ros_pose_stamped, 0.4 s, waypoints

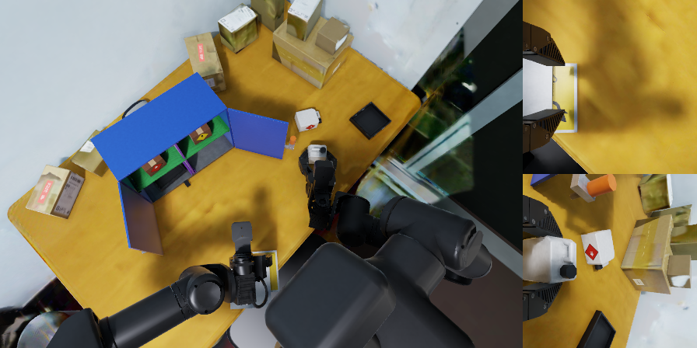R 297 -377 41, 56 -66 -50, -76 -65 0, 60. L 221 8 56, 12 -12 -99, -69 -73 0, 61. Camera 163 26 1028, 21 -22 -95, -73 -69 0
right_pose: {position: {x: 0.2973, y: -0.3769, z: 0.0408}, orientation: {x: 0.787, y: -0.364, z: 0.451, w: 0.211}}
right_gripper: {position: 0.0599}
left_pose: {position: {x: 0.2205, y: 0.0081, z: 0.0564}, orientation: {x: 0.926, y: -0.369, z: 0.078, w: 0.033}}
left_gripper: {position: 0.0605}

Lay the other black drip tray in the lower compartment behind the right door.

right_pose: {position: {x: 0.2970, y: -0.3768, z: 0.0402}, orientation: {x: 0.787, y: -0.366, z: 0.451, w: 0.208}}
right_gripper: {position: 0.0881}
left_pose: {position: {x: 0.2207, y: 0.0080, z: 0.0565}, orientation: {x: 0.926, y: -0.369, z: 0.078, w: 0.033}}
left_gripper: {position: 0.0598}
